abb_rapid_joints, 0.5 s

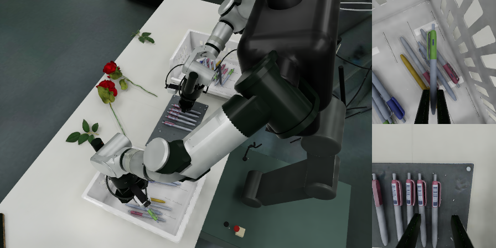R joints -57 -34 77 -88 -31 65 -7, 292 -88 33, 20 -1 -98, -3 -100 0, 46. L joints -53 44 -46 -47 59 79 -76, 312 374 48, -30 16 -94, 45 89 0, 9. Camera 38 609 1007, 19 -52 -84, -94 -35 0
T_ROB_R: MoveAbsJ [-56.7,-33.8,77.4,-88.1,-30.5,65.5,-6.5], vmax, fine, tool0;
T_ROB_R: g_MoveTo 45.7;
T_ROB_L: MoveAbsJ [-52.6,43.6,-46.3,-47.5,58.6,78.6,-76.2], vmax, fine, tool0;
T_ROB_L: g_MoveTo 9.5;

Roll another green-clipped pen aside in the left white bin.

T_ROB_R: MoveAbsJ [-56.8,-34.0,77.3,-88.4,-30.6,65.5,-6.6], vmax, fine, tool0;
T_ROB_R: g_MoveTo 46.0;
T_ROB_L: MoveAbsJ [-50.6,43.3,-44.9,-50.4,59.1,79.4,-83.9], vmax, fine, tool0;
T_ROB_L: g_MoveTo 0.0;
